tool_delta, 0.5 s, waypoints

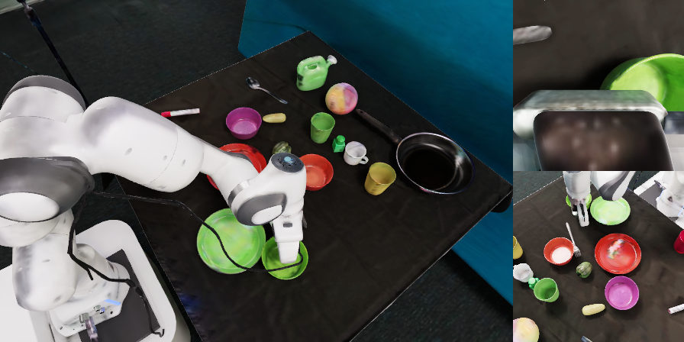R 70 827 312, 2 97 -25, 8 -25 -97, 2. Camera 860, 0 84 54, 100 0 0

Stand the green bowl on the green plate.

R497515439500501500498
